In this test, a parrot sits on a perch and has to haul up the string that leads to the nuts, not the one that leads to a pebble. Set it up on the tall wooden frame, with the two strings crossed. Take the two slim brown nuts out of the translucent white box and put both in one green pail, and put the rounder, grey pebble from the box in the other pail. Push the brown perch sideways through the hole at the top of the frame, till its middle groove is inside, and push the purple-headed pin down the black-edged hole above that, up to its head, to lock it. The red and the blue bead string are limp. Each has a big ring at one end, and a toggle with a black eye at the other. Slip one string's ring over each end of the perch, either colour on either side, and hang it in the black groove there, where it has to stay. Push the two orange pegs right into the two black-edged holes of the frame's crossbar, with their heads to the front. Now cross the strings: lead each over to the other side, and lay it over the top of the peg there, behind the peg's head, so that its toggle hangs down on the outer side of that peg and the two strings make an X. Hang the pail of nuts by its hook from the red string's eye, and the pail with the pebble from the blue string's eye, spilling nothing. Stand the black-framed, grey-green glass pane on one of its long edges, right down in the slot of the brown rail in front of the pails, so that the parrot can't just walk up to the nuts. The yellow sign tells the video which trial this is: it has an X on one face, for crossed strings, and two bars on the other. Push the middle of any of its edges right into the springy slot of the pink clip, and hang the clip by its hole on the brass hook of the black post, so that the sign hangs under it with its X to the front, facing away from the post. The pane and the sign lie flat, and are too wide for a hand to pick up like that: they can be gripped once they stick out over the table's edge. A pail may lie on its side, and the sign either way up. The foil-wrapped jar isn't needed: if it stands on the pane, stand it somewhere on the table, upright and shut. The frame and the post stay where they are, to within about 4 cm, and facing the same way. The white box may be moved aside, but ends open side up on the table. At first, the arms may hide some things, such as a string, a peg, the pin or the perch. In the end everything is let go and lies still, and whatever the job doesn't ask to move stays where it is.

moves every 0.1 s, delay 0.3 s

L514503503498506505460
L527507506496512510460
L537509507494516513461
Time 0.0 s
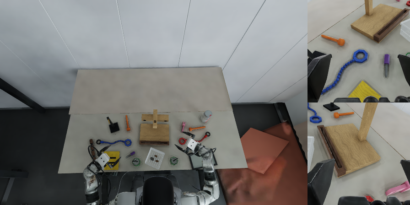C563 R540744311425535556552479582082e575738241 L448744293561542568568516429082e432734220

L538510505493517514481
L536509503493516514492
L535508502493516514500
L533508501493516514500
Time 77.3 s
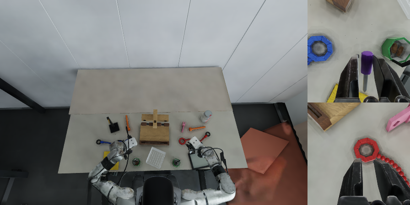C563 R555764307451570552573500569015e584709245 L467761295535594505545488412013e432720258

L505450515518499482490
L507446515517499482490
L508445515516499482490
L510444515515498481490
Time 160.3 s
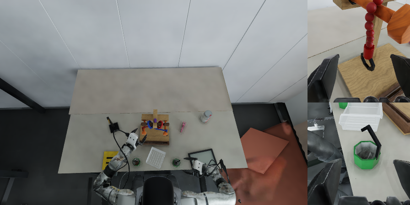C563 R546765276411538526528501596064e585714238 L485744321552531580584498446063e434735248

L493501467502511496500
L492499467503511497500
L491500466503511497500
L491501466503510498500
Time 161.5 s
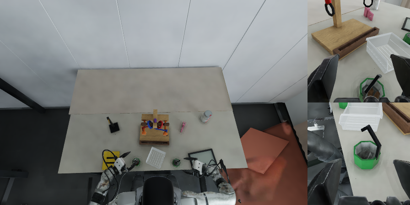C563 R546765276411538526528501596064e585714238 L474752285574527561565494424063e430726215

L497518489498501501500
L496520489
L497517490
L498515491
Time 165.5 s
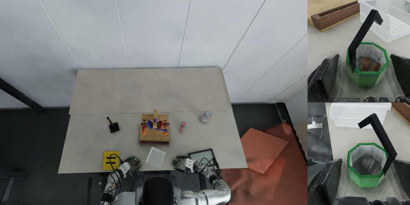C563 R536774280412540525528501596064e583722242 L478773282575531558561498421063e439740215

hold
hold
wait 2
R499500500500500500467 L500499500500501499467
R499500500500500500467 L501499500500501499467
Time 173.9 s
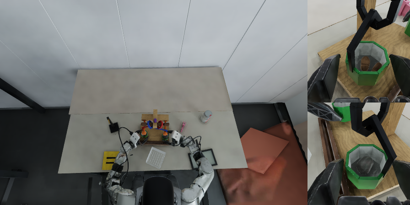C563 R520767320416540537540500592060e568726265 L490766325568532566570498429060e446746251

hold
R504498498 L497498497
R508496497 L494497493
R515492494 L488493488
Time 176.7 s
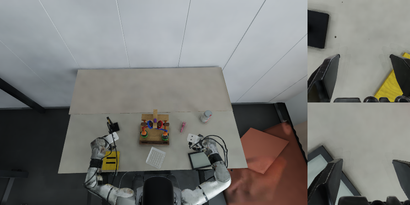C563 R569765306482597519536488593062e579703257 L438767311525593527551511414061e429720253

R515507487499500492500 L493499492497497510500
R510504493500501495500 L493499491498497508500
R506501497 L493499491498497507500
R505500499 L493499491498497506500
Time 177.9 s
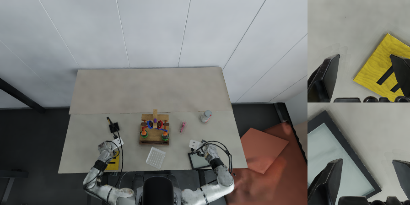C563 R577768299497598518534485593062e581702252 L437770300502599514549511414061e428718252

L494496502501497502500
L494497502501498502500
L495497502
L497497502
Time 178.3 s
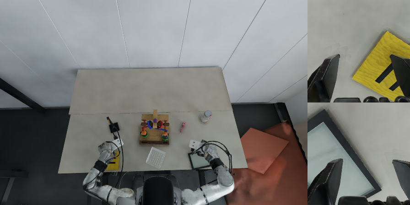C563 R577768299497598518534485593062e581702252 L437770299501599514550512414061e428717252

L498498502
L498498502
L499499501
hold
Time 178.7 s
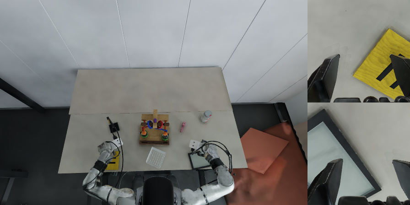C563 R577768299497598518534484593062e581702252 L436770300500599515551513415061e428717252

hold
hold
R500506500500499500460 L501506500500500500460
R500512500500499500460 L502512500500500500460
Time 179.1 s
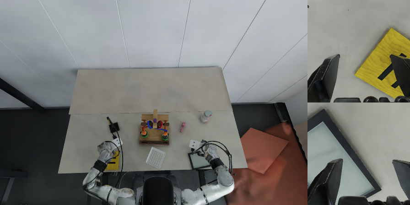C563 R577768299497598518534484593062e581702253 L436769300499599515551513415061e428717252

R500514501500499500460 L501515500500500500460
R500512501500500500470 L501516498500500500472
R501510500500500500483 L500514498500500500484
R500509499 L501513498
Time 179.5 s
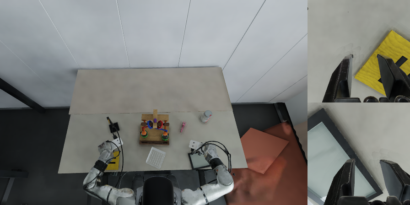C563 R577771299497598517534485593024e581703253 L436771300499599516551514415022e428718252

R500508498 L501510499
R500507498 L501509497
R501505492 L501506490
R502503486 L502504484
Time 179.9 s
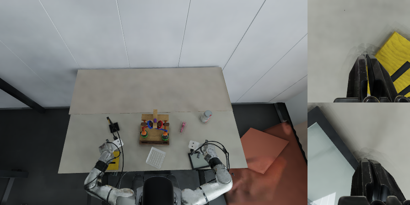C563 R577774300497598518534484593000e581705254 L436775300499599516551514415000e429720251

R502503479 L504502480
R502503476 L505501480
R502504475 L505501479
R501504475497500501500 L505501479
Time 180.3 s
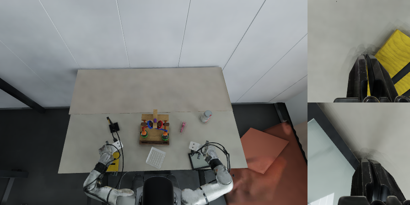C563 R578775298498598520534482592000e581704253 L435777297497599517551516415000e428720249

R501504478497500502500 L505501482
R500503481497500502500 L505501485
R500502486 L504500490
R499501489 L503499494
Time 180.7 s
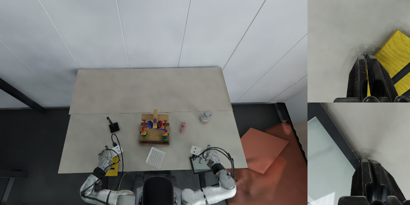C563 R580775292499598520534481592000e583702248 L435777290497599517551516415000e426718243

R498497494 L503494498
R498492497 L502491500
R499483498 L502483500
R499477500 L502478500
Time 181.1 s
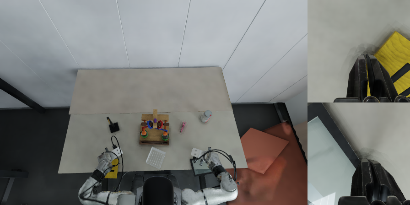C563 R580774289498598520534482593000e583701246 L435776288498599517551516415000e425716241

R498483500 L502484499
R498493499 L503494498
R499499499 L503501497
R499499499 L502502497
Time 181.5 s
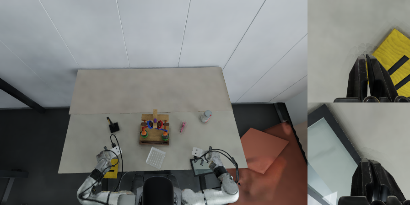C563 R580769289497598518534484593000e583699244 L435769289498598517551516415000e425713242

L501502497
L501502497
L501502497
L501502497
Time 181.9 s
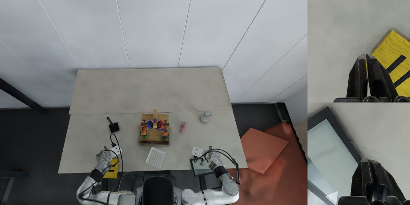C563 R579768289497598517534485593000e583698244 L436768289499599517551515415000e425712242

L500502498
hold
hold
hold
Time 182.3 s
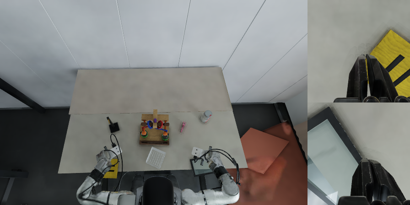C563 R579768289496598517534485593000e583698243 L436769288499599516551514415000e425712241

hold
R510499502506499503532 L498498498504501501532
R519498504511498507532 L496496496508502503532
R526498506516498509524 L497492497512504503523
R525498506516497510506 L500486505516505503505
R523497503517497511500 L499484504520506504500
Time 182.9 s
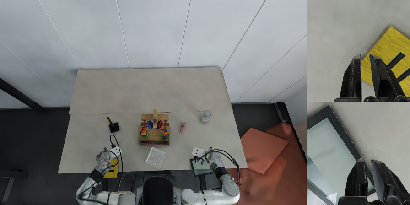C563 R581767289495598520534482592017e583698242 L434770286497599516552515416018e425712240

R522495502518498510500 L498482502524506506500
R520495499518499510500 L496482498526507508500
R518494498518499510500 L496480498527508509500
R516494495519499509500 L497483492525508509500
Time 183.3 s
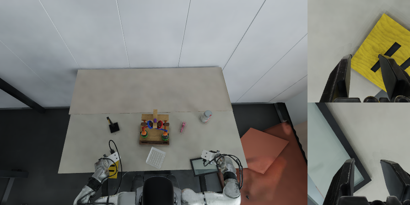C563 R590767290484591538533469589032e584699239 L433769282495596528549527417031e425711229

R516492493520500508500 L498485488524508509500
R513490490521501508500 L501488484523508509500
R512489488522501507500 L503490482523509509500
R509487485522502506500 L506493479522509509500
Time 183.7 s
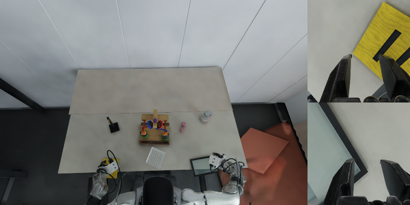C563 R595767288473579555536456582032e585704239 L430766278490584554542553426031e429714211

R506487483523502504500 L507497475520509508500
R503487484520502502500 L509501472519508507500
R501489486517502501500 L510503470519508506500
R500490486513501500500 L511507468519508506500
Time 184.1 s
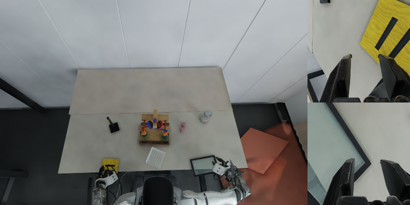C563 R597767282467562571543443570032e585713237 L429762271486564575530575441031e440713196

R498495484510501500500 L511509466518508506500
R497494488510501499500 L511513467517507506500
R497495489510501499500 L510514468517507505500
R496498487508501499500 L509519473517507505500
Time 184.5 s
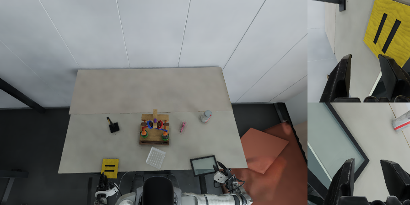C563 R597764277468546583547432556032e585719232 L430762262488541590517590461031e448713190

R495500485508502499500 L508524477516507505500
R491500479511503497500 L504531490515507505500
R487500474514503496500 L501536500514507505500
R481501471518503493500 L501527500507504503500
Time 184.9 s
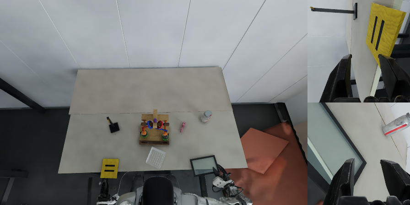C563 R595763273470535589548425546032e584719226 L432766255494517598506598484031e451721191

R479502471521503490500 L501517492
R479507472519504487500 L502506489497500499500
R481509475517504484500 L503504493497500499500
R487514481514503482500 L503503494
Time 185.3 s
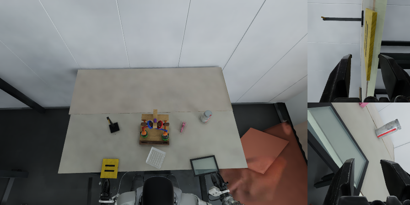C563 R590763263476521595546417530032e583718216 L432775257501499600500600501031e448734199

R491517485511502481500 L503502495
R496520491507501482500 L502502497
R499521491503501484500 L501501498
R501519492501500488500
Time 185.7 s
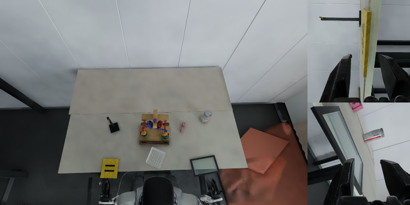C563 R585766258484503599530405508032e578722207 L432776256501501600500600499031e448734198

R501516492499500491500
R501514493498500493500e494510499
R501513493498500495500
R502511495498500495500
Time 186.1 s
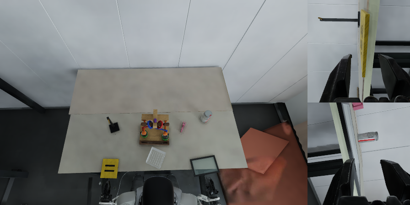C563 R585771259485497599512401499032e575729207 L433776255502502600501600498031e448734198

R503510495498500495500
R502510495498500495500
R501509493498500497500
R499507491497500499500
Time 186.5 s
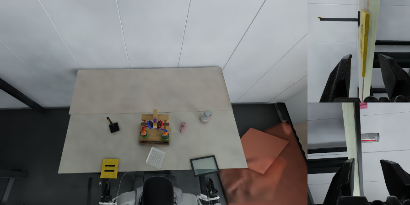C563 R585774259484497599504400498032e574732209 L433776255501502600501600498031e448734198

R497506490497500501500
R497505492497500501500
R497505491497500502500
R497505492497500502500
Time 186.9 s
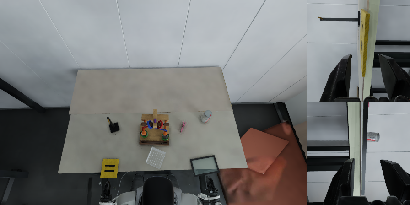C563 R587775260484497599499400497032e574734210 L433776255501502600501600498031e448734198

R498504493497500501500
R498502496
R499501498
hold
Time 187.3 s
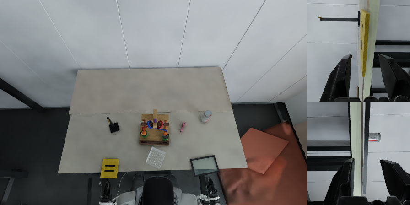C563 R586776259484498599500400498032e574734210 L433776255501502600501600498031e448734198

hold
hold
hold
R499500508 L499500509500500499500
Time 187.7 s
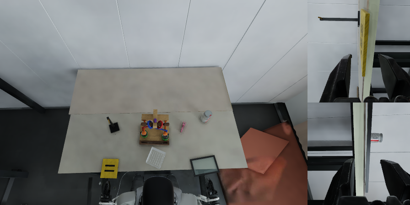C563 R586776258484500599500400500032e573733209 L433776255501502600501600498031e448734198

R498500515 L499500516499500499500
R498499514 L499499516
R499498514 L500497516
R499498513 L500498515
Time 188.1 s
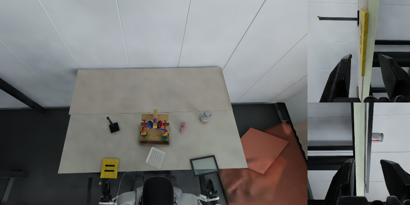C563 R585777259484501599500400501032e574733209 L433777256501503600501600497031e448734198

R499497513 L500498516
R500497509 L500498511
R500498508 L500497510
R500498509 L500497510
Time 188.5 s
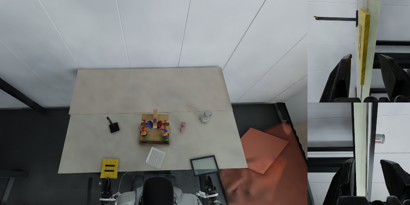C563 R585777263484501599500400501032e574734210 L433777260500504600502600496031e448735199

R500498510 L500497512
R499497510 L500497513
R500497509 L500497511
R500497506 L499497508
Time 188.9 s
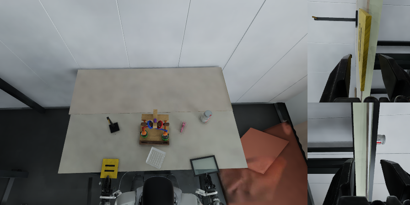C563 R584777265484501599501400501032e574734211 L433777263500504600502600496031e448735200

R501498504 L499497506
R501498503 L500497505
R501498503 L500497504
R501498502 L500497504
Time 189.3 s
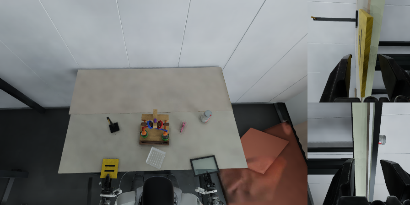C563 R584777267484501599500400501032e574734211 L433777265500504600502600496031e448736200

R501498502 L500497504
R501498501 L500497503
L500498502
hold
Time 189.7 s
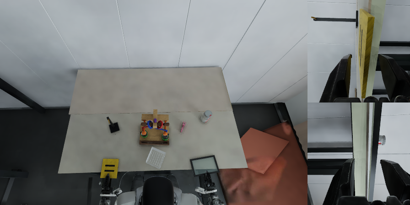C563 R584777268484501599500400501032e574734211 L433777265501503600502600497031e447736201

hold
hold
R500500500500500500468 L500500500500500500468
R500500500500500500468 L500500500500500500468
